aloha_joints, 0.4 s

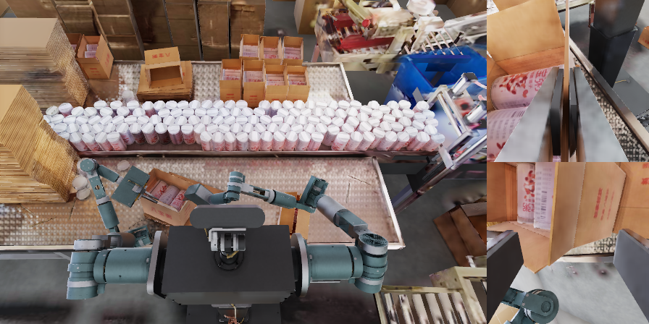R joints -42 101 24 -99 32 82 109, 304 163 254, 27 60 -75, -30 -69 -66, 60. L joints -108 -90 71 -110 -79 141 74, 329 323 229, -32 -81 -50, -90 42 -10, 3. Camera -179 -14 1314, 54 -3 -84, -2 -100 2
[-1.882, -1.568, 1.242, -1.921, -1.384, 2.456, 1.284, 0.04, -0.728, 1.769, 0.413, -1.726, 0.565, 1.436, 1.906, 0.75]

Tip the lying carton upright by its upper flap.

[-1.838, -1.549, 1.240, -1.936, -1.395, 2.452, 1.281, 0.00, -0.728, 1.769, 0.413, -1.726, 0.565, 1.436, 1.906, 0.75]
